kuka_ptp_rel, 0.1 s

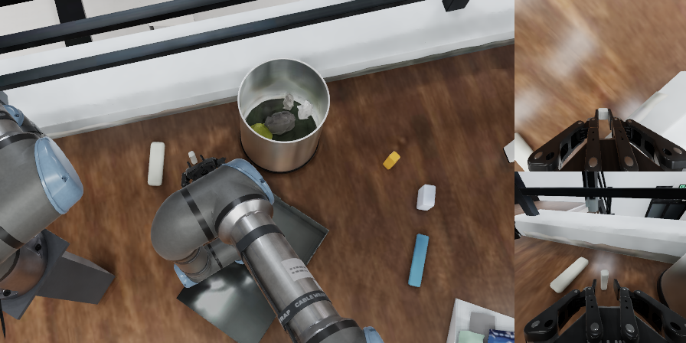R joints -30 -205 -69 57 88 1, 434 195 75, 43 67 -60, 84 -54 0, 39. L joints -19 -185 -112 27 90 -107, 240 561 76, 0 0 -100, 4 100 0, 21. Camera 121 -185 1597, 24 13 -96, 49 -87 0

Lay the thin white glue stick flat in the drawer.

R: PTP_REL {A1 -0.02, A2 -0.28, A3 0.73, A4 -0.45, A5 0.02, A6 -0.01}
R: GRIP(39.4)
L: GRIP(0.0)
